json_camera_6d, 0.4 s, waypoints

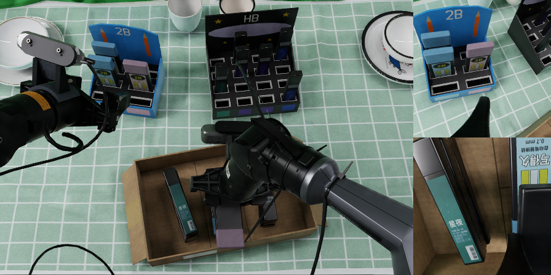R 37 101 773, -15 42 89, 99 2 16, 45. L -158 -67 672, 37 -28 88, 91 31 -28, 78. Camera 851, -1 -39 -92
{"right": {"position": [0.037, 0.101, 0.773], "rotation": [-0.050, -0.907, 0.418, 0.987, 0.019, 0.159], "gripper": 0.045}, "left": {"position": [-0.158, -0.067, 0.672], "rotation": [0.197, -0.907, -0.372, 0.908, 0.312, -0.280], "gripper": 0.078}}

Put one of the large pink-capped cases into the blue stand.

{"right": {"position": [0.041, 0.165, 0.701], "rotation": [0.161, -0.716, 0.679, 0.869, 0.429, 0.247], "gripper": 0.000}, "left": {"position": [-0.124, 0.001, 0.581], "rotation": [0.475, -0.637, -0.607, 0.646, 0.721, -0.250], "gripper": 0.079}}
